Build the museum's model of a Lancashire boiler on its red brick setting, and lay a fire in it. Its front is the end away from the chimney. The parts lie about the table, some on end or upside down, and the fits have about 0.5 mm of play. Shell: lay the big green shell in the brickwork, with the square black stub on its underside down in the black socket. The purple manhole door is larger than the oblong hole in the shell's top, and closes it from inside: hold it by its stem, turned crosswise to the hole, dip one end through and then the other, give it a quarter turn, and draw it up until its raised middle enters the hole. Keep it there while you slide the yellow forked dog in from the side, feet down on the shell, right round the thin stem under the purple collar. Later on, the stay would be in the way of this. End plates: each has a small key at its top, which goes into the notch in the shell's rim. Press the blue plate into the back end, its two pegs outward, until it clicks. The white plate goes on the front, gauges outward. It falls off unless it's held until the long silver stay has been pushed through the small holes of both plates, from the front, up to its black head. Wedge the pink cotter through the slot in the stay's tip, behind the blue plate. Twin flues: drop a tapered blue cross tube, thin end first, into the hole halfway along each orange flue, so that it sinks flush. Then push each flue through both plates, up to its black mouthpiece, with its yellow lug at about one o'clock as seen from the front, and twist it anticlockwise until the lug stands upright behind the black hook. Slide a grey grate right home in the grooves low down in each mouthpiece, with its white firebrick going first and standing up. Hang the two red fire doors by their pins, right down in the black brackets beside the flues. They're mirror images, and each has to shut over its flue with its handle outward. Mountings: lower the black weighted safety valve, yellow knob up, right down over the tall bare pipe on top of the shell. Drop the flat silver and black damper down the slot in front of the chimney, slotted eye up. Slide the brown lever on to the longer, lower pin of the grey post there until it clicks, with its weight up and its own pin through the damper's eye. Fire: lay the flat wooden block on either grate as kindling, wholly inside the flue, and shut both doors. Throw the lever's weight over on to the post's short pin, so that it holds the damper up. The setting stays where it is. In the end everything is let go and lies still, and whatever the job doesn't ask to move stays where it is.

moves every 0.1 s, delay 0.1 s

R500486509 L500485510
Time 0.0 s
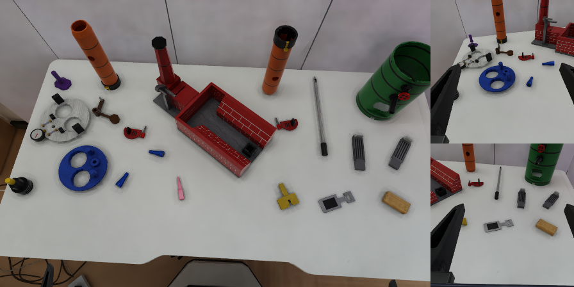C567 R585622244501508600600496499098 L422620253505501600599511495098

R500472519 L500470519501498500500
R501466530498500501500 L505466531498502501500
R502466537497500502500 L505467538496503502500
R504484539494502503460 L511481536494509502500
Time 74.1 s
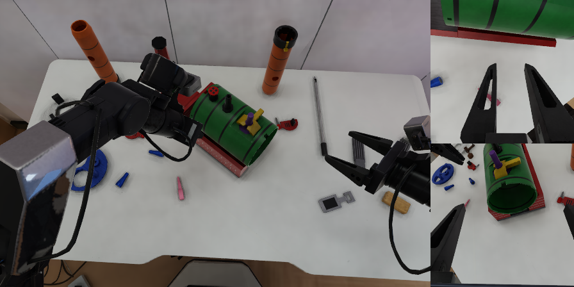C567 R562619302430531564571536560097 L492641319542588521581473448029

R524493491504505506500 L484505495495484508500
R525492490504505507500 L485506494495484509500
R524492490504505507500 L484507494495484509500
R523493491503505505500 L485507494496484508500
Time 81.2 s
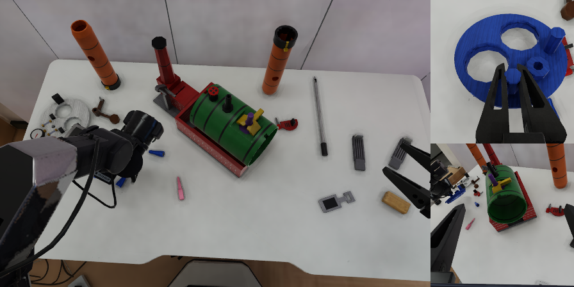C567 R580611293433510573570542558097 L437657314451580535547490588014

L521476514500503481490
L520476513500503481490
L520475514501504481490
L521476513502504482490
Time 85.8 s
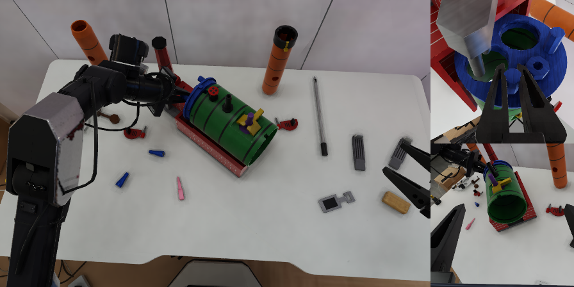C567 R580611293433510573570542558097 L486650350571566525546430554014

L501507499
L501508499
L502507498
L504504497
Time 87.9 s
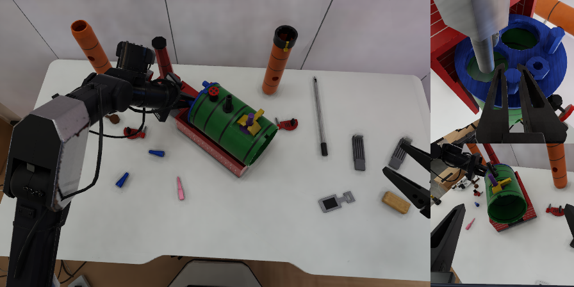C567 R580611293433510573570542558097 L489653347571566526546429554014

L503502498499504498490
L503502498499504498490
L503502498499504499490
L503502498499503499490
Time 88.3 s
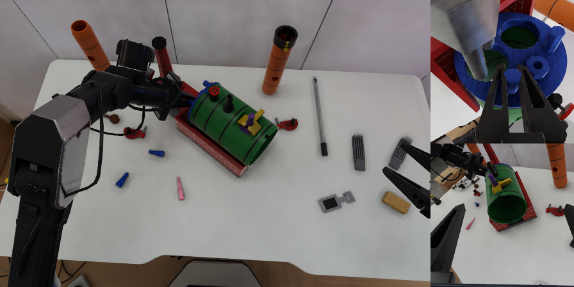C567 R580611293433510573570542558097 L489652348572565524547429552014

L502502498
L502502497
L502502497
L502502498
L502503498
L502502497
L502502497
L501501499
L500500500500500500490
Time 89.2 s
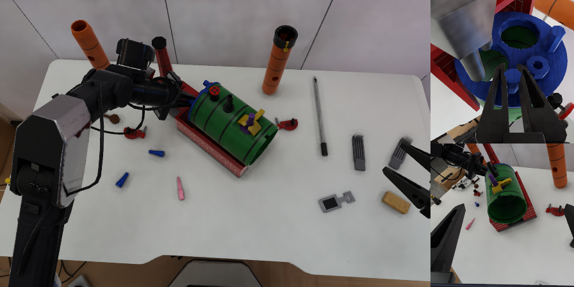C567 R580611293433510573570542558097 L489652348572565523548429552014

L500500499500500500514
L500501499500500500510
L500502500500500500507
L497501503
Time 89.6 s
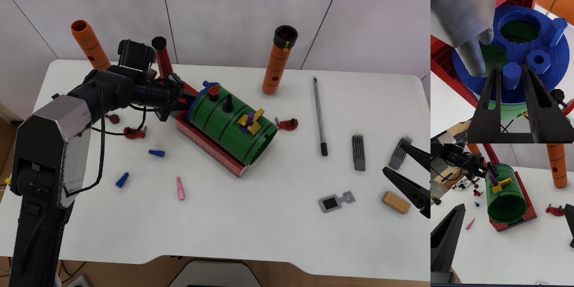C567 R580611293433510573570542558097 L490652346573565521548430552023

L497501503
L496501503
L487494500501499501500
L478486498501499502500
L466487496504496507523
L456494497507493512523
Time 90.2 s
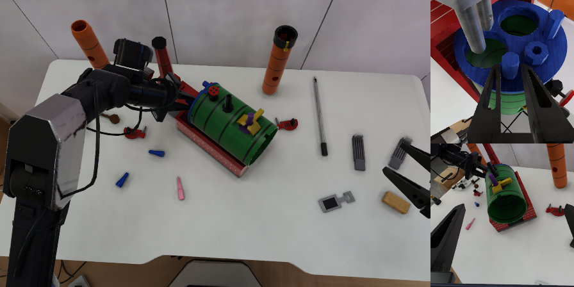C567 R580611293433510573570542558097 L487650345572566522550429551028

L467499496504494509513
L468504495504494510500
L462508495507493515500
L469506495503494511500
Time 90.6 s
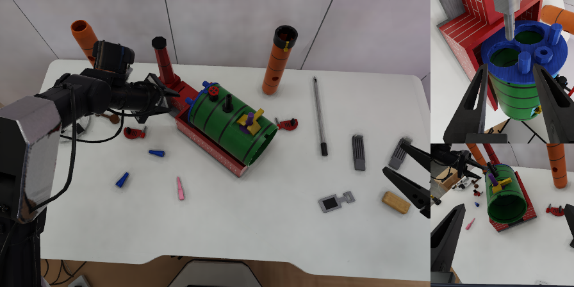C567 R580611293433510573570542558097 L475649344559573534557433547045

L470504495504495510500
L463508495506494515500
L470507494503495511500
L471507495503495511500
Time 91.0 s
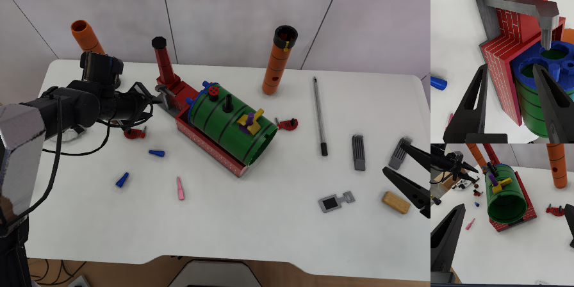C567 R580611293433510573570542558097 L465652343545579542564439546045

L464509495505494515500
L472507495502495511500
L471507494502495511500
L463509494504494516500
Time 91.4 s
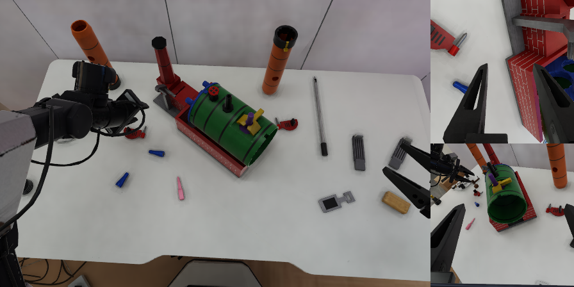C567 R580611293433510573570542558097 L455654341529582549571447546045

L471507494502495511500
L471507494501495511500
L464508494502494516500
L472507494501495511500
